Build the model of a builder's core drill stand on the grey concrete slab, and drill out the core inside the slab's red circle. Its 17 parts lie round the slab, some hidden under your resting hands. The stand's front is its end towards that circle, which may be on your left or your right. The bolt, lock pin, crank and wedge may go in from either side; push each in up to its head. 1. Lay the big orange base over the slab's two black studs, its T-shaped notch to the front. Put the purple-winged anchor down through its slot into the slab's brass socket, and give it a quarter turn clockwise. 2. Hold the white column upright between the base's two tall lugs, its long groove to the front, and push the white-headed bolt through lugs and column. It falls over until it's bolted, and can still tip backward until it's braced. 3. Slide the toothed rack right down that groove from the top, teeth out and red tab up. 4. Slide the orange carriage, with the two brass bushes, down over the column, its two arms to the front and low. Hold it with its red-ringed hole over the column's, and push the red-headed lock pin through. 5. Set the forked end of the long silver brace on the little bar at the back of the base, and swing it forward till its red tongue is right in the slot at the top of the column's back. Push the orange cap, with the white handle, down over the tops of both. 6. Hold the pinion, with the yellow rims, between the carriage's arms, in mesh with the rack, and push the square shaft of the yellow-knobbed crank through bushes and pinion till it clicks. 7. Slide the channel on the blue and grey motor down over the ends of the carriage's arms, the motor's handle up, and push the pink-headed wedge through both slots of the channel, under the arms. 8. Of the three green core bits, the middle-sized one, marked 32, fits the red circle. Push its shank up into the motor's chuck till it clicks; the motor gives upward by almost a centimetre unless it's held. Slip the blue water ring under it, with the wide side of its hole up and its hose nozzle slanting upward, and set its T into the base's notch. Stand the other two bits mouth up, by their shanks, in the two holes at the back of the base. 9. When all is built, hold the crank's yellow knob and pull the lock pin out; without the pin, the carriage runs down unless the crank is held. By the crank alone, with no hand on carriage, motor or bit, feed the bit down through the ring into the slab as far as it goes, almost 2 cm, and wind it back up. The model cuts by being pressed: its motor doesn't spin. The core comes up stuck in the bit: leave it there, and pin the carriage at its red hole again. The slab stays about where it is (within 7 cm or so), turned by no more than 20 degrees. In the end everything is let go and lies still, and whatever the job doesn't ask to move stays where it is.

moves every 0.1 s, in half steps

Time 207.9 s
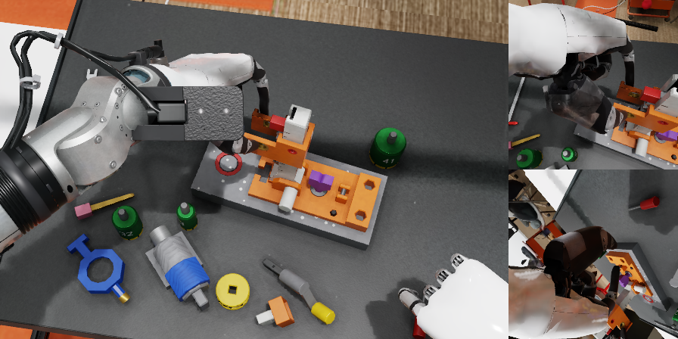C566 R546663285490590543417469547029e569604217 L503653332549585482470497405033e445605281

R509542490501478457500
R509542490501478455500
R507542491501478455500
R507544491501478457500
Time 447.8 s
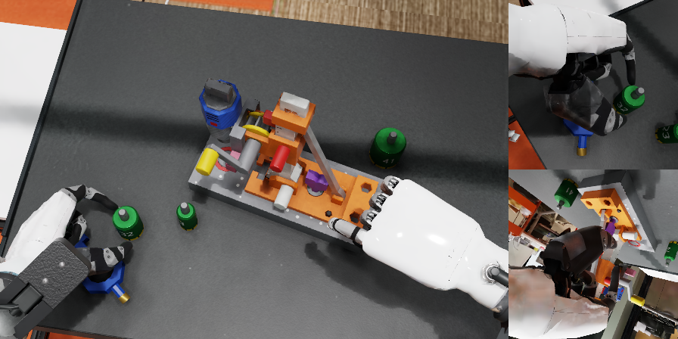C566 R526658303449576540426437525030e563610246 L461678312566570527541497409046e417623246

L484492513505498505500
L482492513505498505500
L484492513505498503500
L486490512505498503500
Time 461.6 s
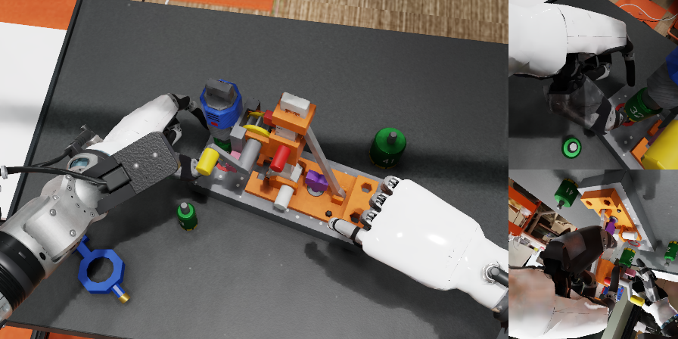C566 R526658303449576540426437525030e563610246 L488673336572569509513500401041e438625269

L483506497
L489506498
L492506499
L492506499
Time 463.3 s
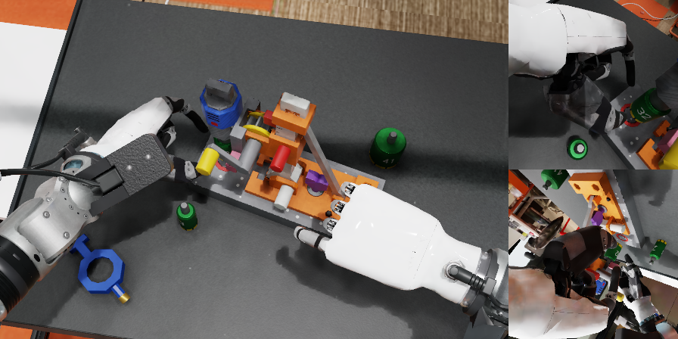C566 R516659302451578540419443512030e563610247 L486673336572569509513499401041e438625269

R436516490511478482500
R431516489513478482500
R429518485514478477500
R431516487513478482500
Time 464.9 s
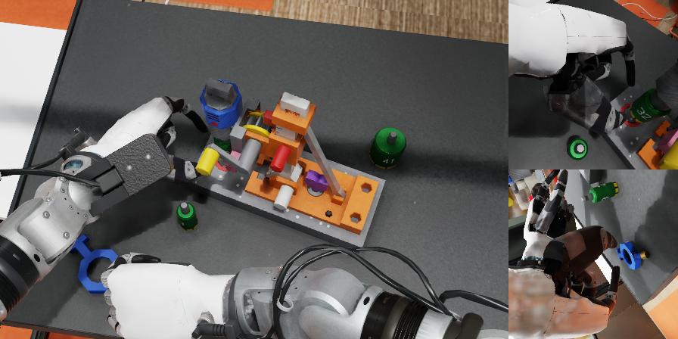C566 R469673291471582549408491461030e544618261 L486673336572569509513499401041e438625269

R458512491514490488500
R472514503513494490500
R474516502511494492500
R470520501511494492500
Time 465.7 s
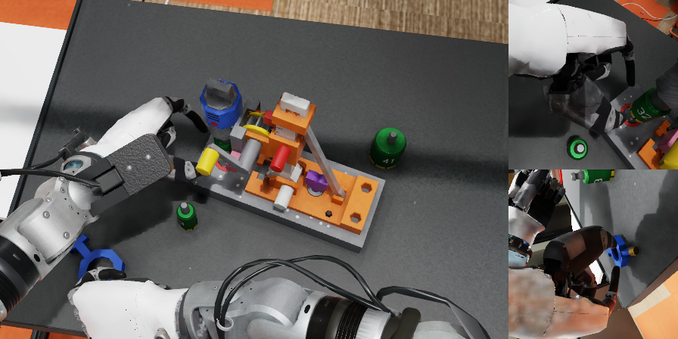C566 R463680292477581555409503458030e535621263 L486673336572569509513499401041e438625269

R487510504e483498505
R486510500e483498505
R488512500
R488504498
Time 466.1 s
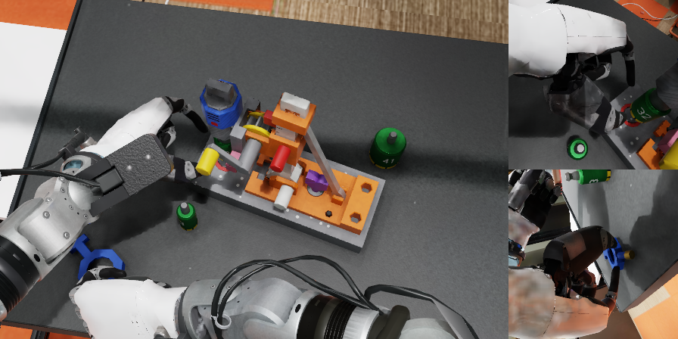C566 R463682293477580555410504457030e533621264 L486673336572569509513499401041e438625269

R488498498
R489496494
R489494494
R489494494
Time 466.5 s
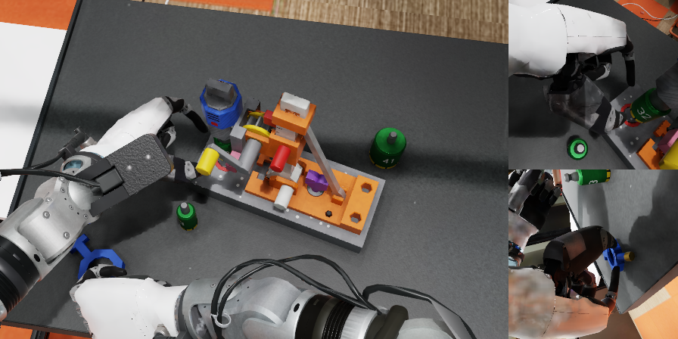C566 R463683293477580555410504457030e533621264 L486673336572569509513499401041e438625269

R489494494
R489494494
R493496497
R496498499
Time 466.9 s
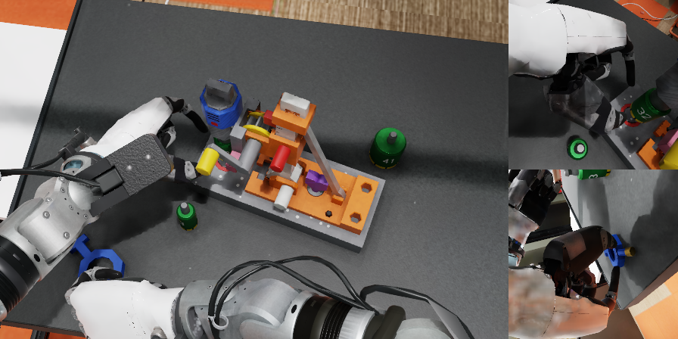C566 R462682292476580555410503457030e532621264 L486673336572569509513499401041e438625269

hold
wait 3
R499512504
R495522509502500498500
R496528513
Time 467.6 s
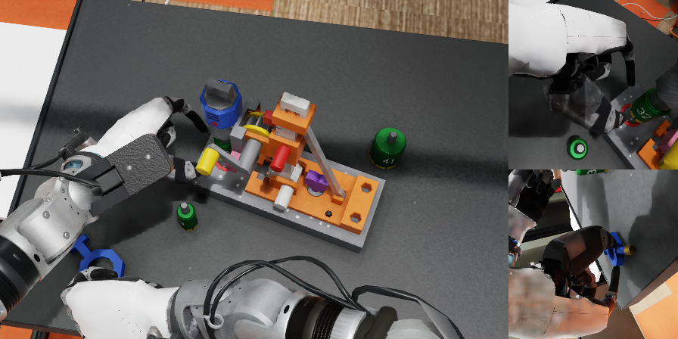C566 R460684293475579555410503456030e530622264 L486673336572569509513499401041e438625269

R502528512
R506524509
R505518505
R504512501
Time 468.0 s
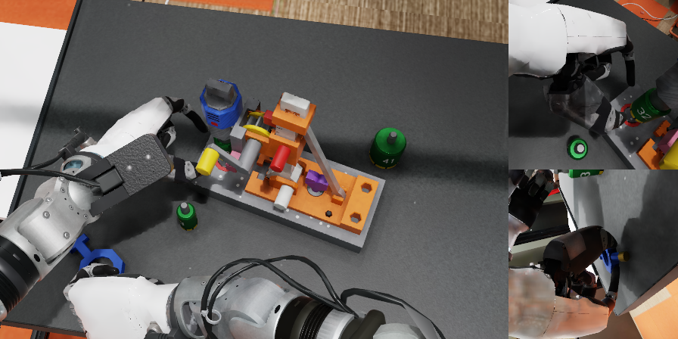C566 R460686295476579556410504456030e528623263 L486673336572569509513499401041e438625269

R504508497
R502510498498500500484
R502512500498500500484
R502510502500500500480
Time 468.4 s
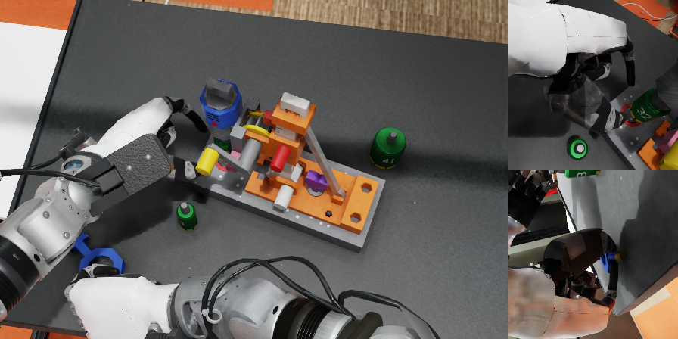C566 R460687295476579556410503456013e527623263 L486673336572569509513499401041e438625269

R502506502500502498488
R502504498500500498495
R504506497500500498495
R504504497500500498495
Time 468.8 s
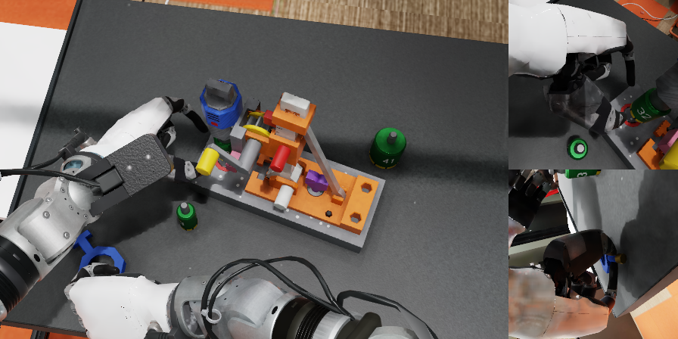C566 R460687295476579556410503456010e527623263 L486673336572569509513499401041e438625269

R506488499
R506470499
R502454498
R498446502498504502495
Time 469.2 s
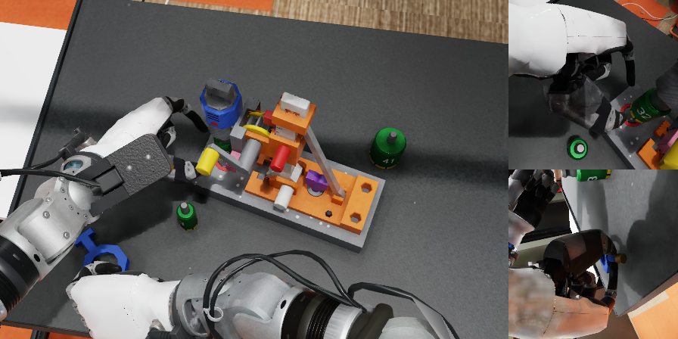C566 R462684295478579556410506456010e530621264 L486673336572569509513499401041e438625269

R494460501
R492476499e504484510
R494488503e499488506
R496492503
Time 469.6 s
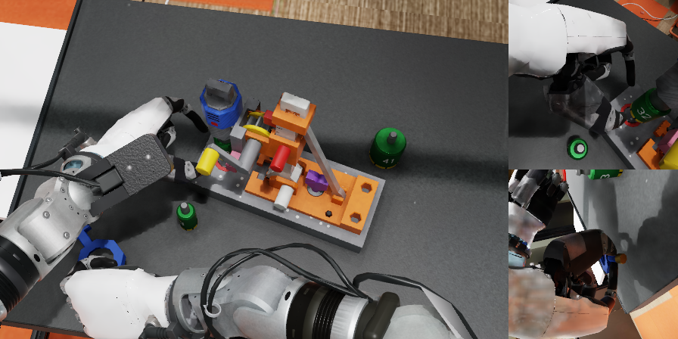C566 R461680295477580556410505456010e531619266 L486673336572569509513499401041e438625269

R498496502
R499494504
R499494504
R499496504
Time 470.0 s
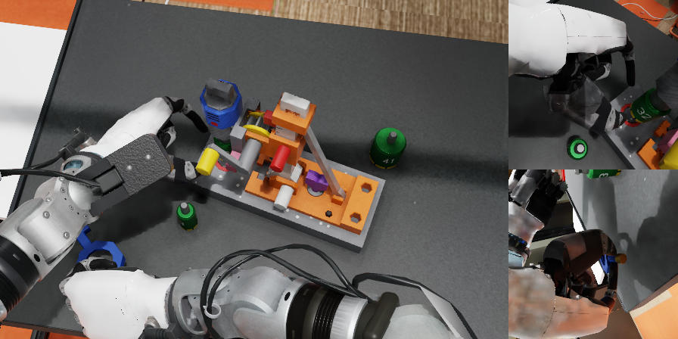C566 R461680295477580556410504456010e531618266 L486673336572569509513499401041e438625269

R496496503
hold
hold
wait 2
R520476501491508508495
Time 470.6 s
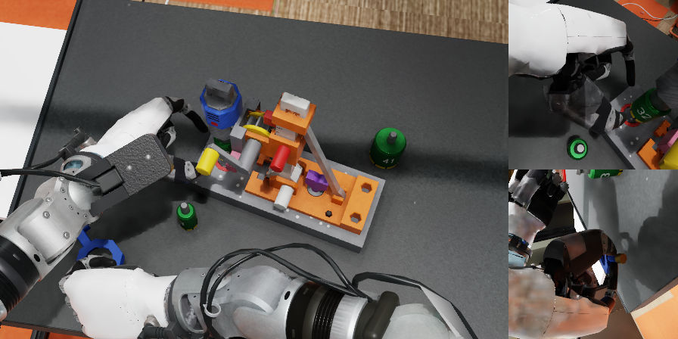C566 R461679295477580556410504457010e532618266 L486673336572569509513499401041e438625269

R540454499482514515495
R531456493482512515495
R528456483478512516495
R540456483472516515495
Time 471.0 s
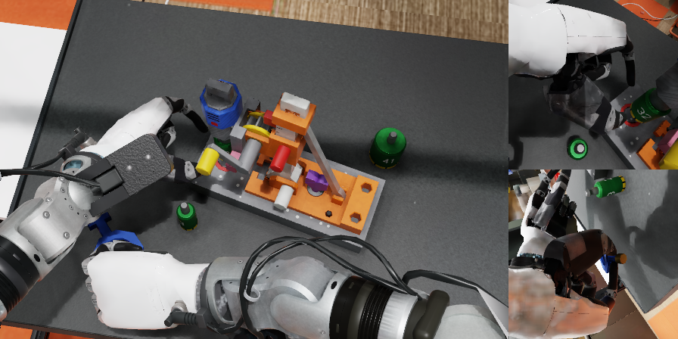C566 R469672296476583550406493467010e540615265 L486673336572569509513499401041e438625269

R534466484478514512495
R533466480475514510495
R541460481471518511495
R551450479463524510495
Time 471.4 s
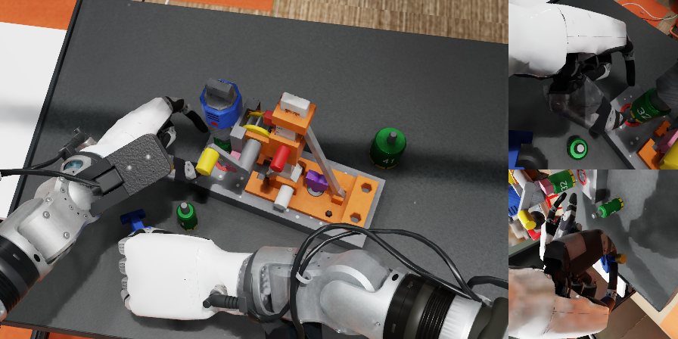C566 R477666294477589540403483480010e549610262 L486673336572569509513499401041e438625269

R549448480461524509495
R541446481460522505495
R540448485460522503495
R532450487460522501495
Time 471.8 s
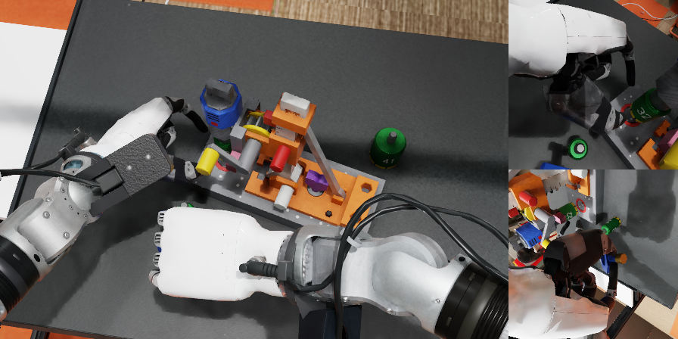C566 R486657293480595523402480499010e555604259 L486673336572569509513499401041e438625269

R533452489457524499495
R528452495459524497495
R526452500459524495495
R523452502459524495495
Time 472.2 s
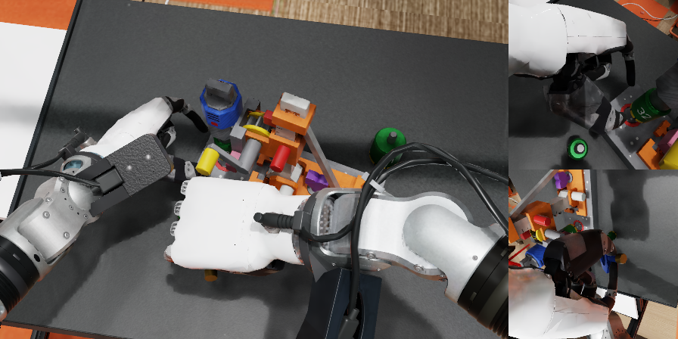C566 R491649293486599503402486517010e556597260 L486673336572569509513499401041e437625269

R523452502458526493495
R525454502458526493495 L493482497517504503500
R523456502456526493495 L487464492531510505500
R523454502457524495495 L487456480542516509500
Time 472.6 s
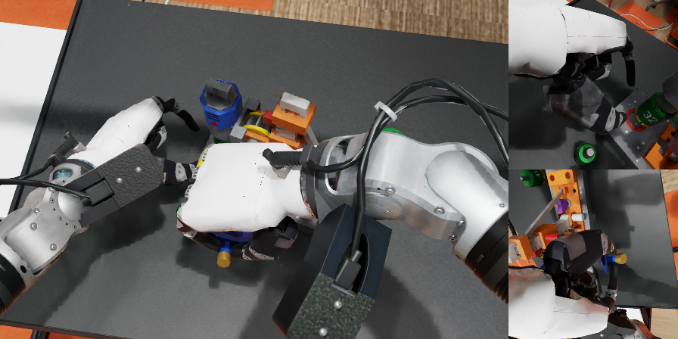C566 R495642294491598482406498533010e554592262 L483671335571569515512509401041e434625266

R523450504459524495495 L495456472546518511500
R525448504459526497495 L499458468546518511528
R523448504459526497495 L498458466546520511528
R515464504473518498495 L498458466547520513516
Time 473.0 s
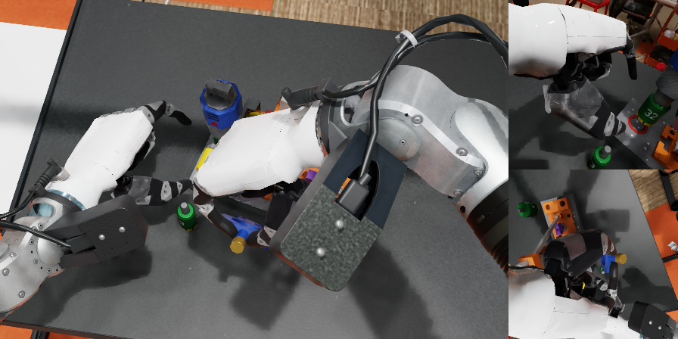C566 R499634294492592461411511544010e551589264 L481665330567569526501534406064e426624260

R507480503488510500495 L500460465547518515505
R505492503 L502460463547518513500
R503496504 L502462463547518513500
R503496504 L502464461547518515500
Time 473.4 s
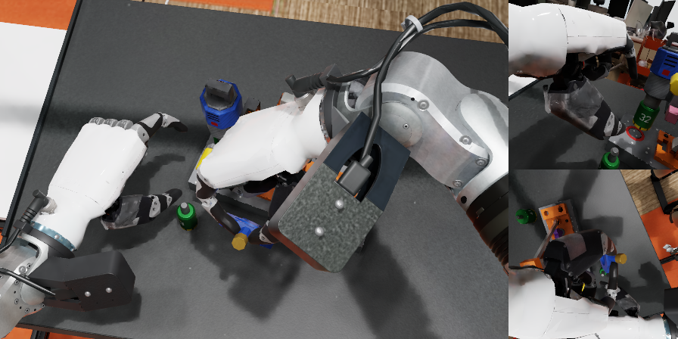C566 R499633294491590458412513546010e550588264 L480659324565566538488558419065e421622256

R503496504 L501464459545518515500
R503496504 L501466459545518515500
R502496502 L501468459545518515500
L503470457545518515500
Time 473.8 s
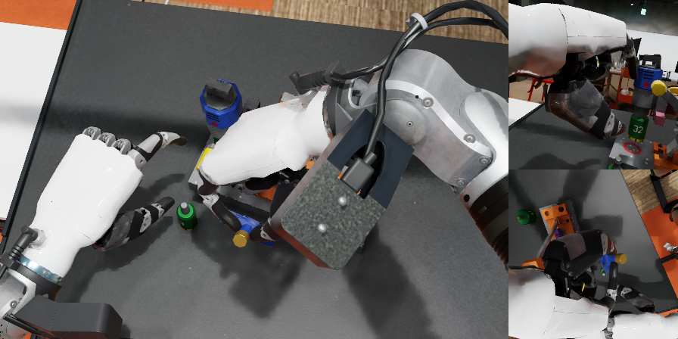C566 R499632295490590458412512547010e550588264 L480654317564560548475575439065e418620253

L503472457543518515500
L503476457543518515500
L505478457543518515500
L505480455543518517500
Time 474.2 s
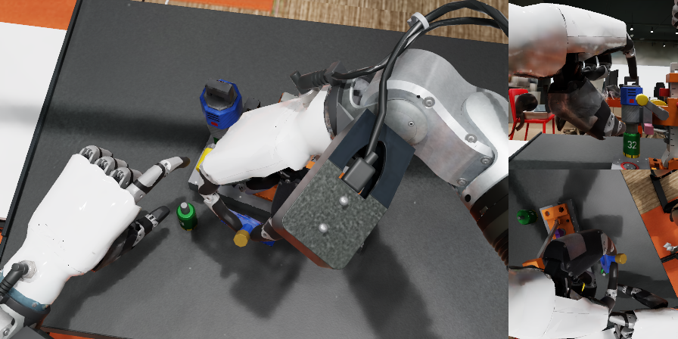C566 R500632295490590458412512547010e550588264 L480649311565552556464585463065e417619251

L505480455543518517500
L505482455543518517500
L507484456543518517500
L507486456541518517500
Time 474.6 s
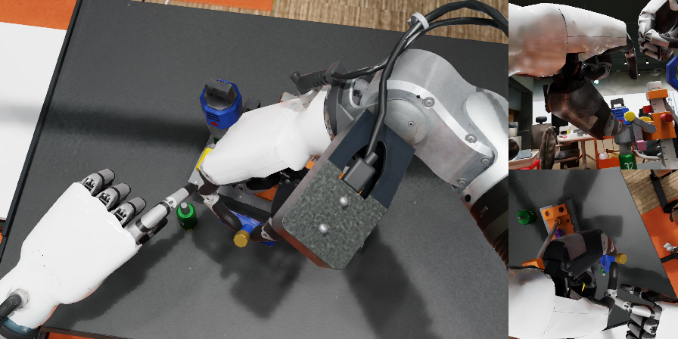C566 R500632295490590458412512546010e550588264 L481644304567542562453588490065e416617249

L509486456541518517500
L509488456541518517500
L511488458541518515500
L514488459541518517500
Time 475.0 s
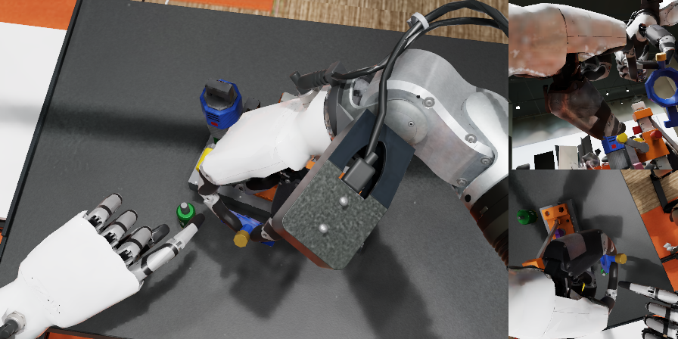C566 R500632295490590458412512546010e550588264 L483641298570532564446582517065e415617249

L516490461541516517500
L520490464541516517500
L525490467541516517500
L533494476535516515500
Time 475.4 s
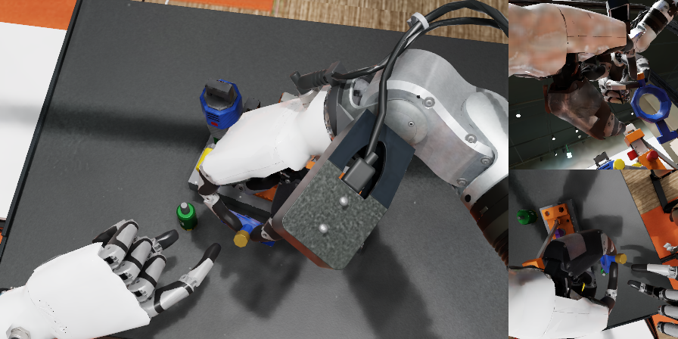C566 R500632295490590458412512546010e550588264 L487638293573523564441569542065e415617249

L535498488528512512500
L532502495522508509500
L520506497513504508500
L514508502507502505500
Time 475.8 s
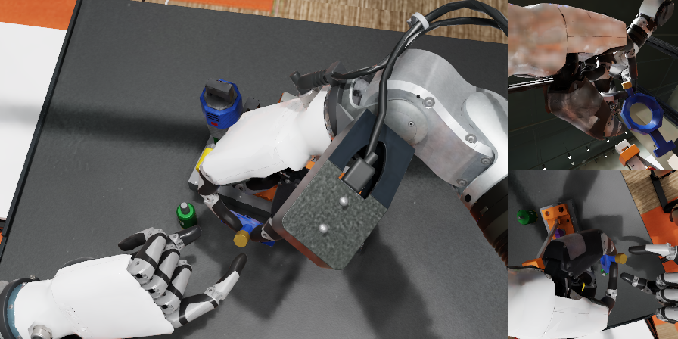C566 R500632295490590458412512546010e550588264 L492637292576518563441560554065e417619251

L513508504
L513510508
L511512508
L511512508498500502500
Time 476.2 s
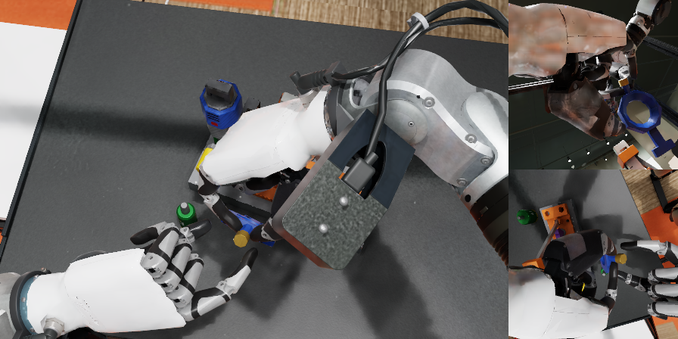C566 R500632295490590458412512546010e550588264 L495637294576517563441559555065e418620253

L509512505
L504510501
L502508498
L500506498
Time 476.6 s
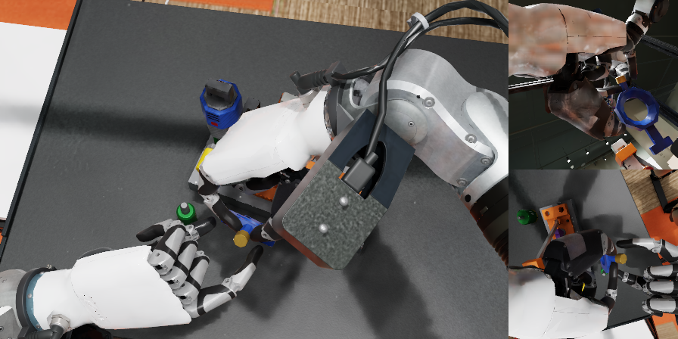C566 R500632295490590458412512546010e550588264 L495638294576517563441559555065e419620253

L500506498
L500506498
L500504498
L500504498
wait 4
L507502505
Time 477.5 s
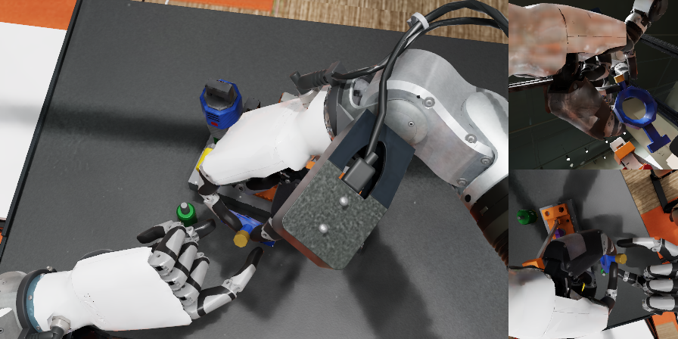C566 R500632295490590458412512546009e550588264 L495638294576518563441559555065e419621253

L512504510502500498500
L514506512
L508506511
L508504509
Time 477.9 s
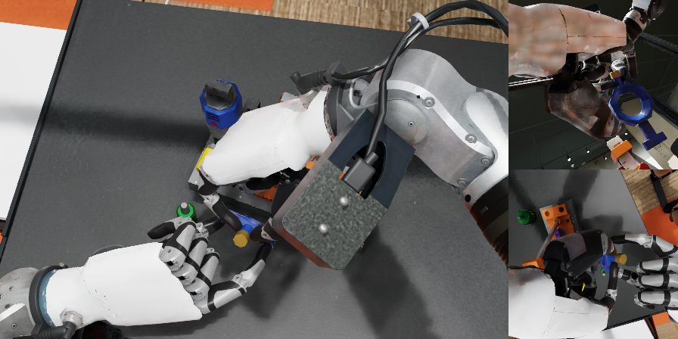C566 R500632295490590458412512546009e550588264 L498639296576517563441559555065e421623254

L510502511
L510502511
L508502511
L506502509
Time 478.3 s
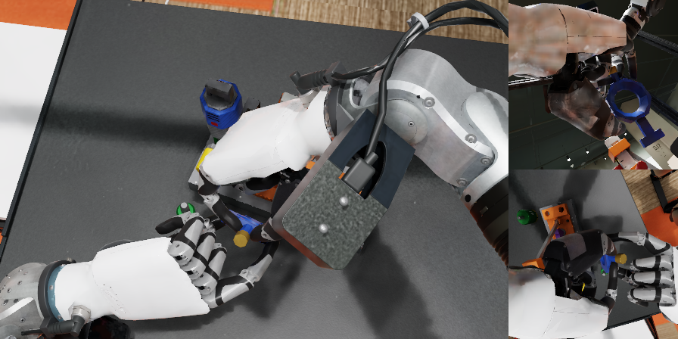C566 R500632295490590458412512546009e550588264 L499640297576517562441559555065e422624255

L505500505
L503498504
L501498504500502500486
L500496502500502498486
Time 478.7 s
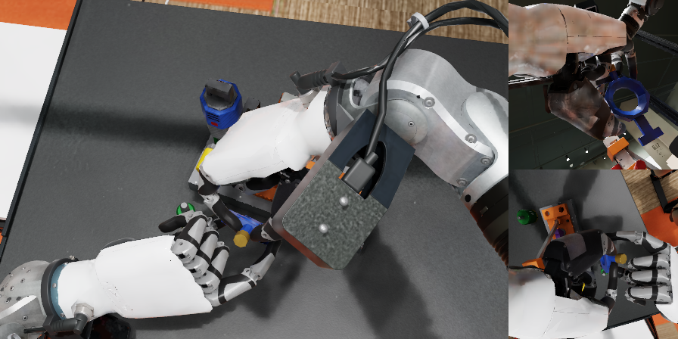C566 R500632295490590458412512546009e550588264 L500640297576518562441559555062e423624256

L500496502500500498495
hold
L500498502
hold
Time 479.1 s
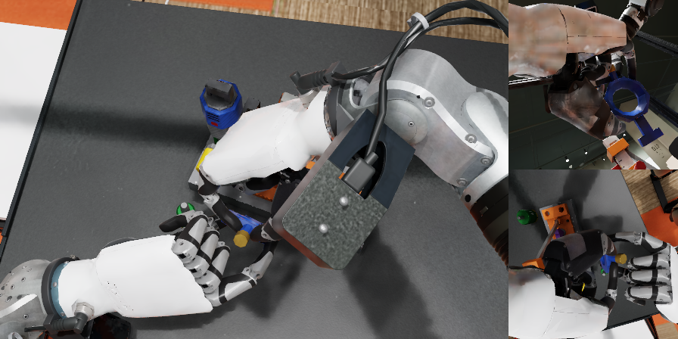C566 R500632295490590458412512546009e550588264 L500640297577517562442559556058e423624256

L500498502500500500460
L498500502500500500460
L498500502500500500460
L498500502500500500460
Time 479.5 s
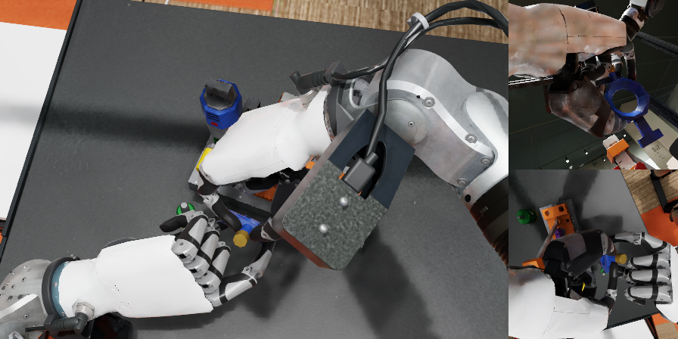C566 R499632295490590459412512546009e550588264 L500640297577517562442559556051e423624256

L498500502500500500460
hold
hold
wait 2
R500502500500500500514
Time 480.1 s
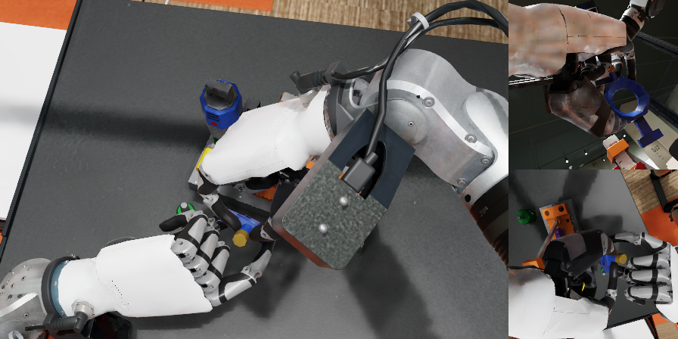C566 R499632295490590459412512547009e550588264 L500640297577517562442559556051e423624256

R500500500500500500511
R500500500500500500506
hold
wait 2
R500498502500500500518
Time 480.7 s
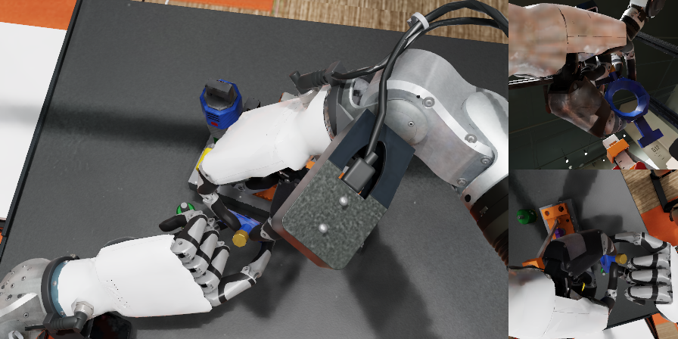C566 R500632295490590458412512547013e550588264 L500640297577517562442559556051e423624256

R501494504500500500518
R501478508500500500512
R498464511500500502505 L501498496
R496454513 L501498496
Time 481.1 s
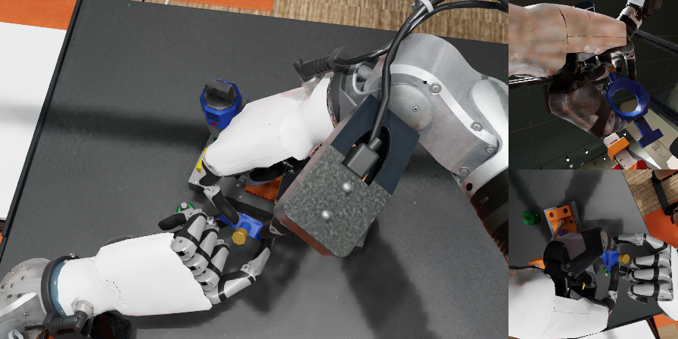C566 R500629296492590458412514546023e549587265 L500640298577517562442559555051e423624256

R496454513
R497468509
R497482505
R496494501
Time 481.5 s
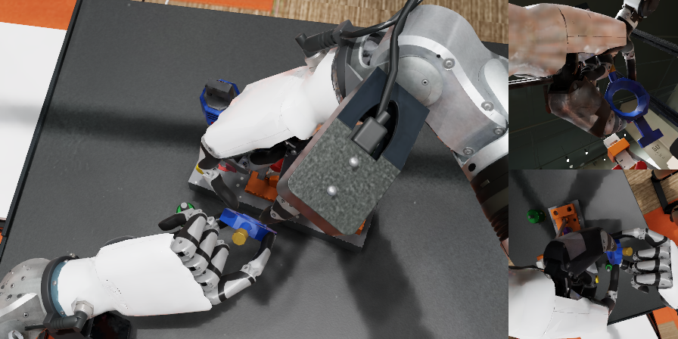C566 R501625297491590458412513547023e547586266 L500640298577517562442559556051e423624256

R496494501
R496496501
R496496501
R496498503
